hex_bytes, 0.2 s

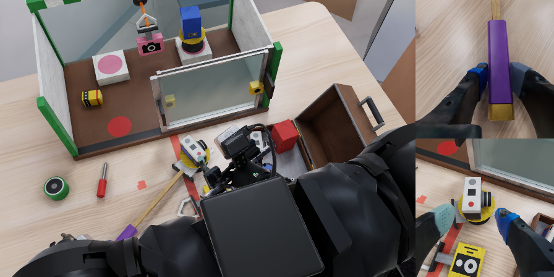R 8 670 333, -56 49 67, 77 1 63, 45. L -183 763 170, 52 54 66, 79 0 -61, 20. Camera 787, 0 88 48, 100 0 0

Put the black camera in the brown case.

7CB7DF83D7F07DD80B80F800800800800800800EC3
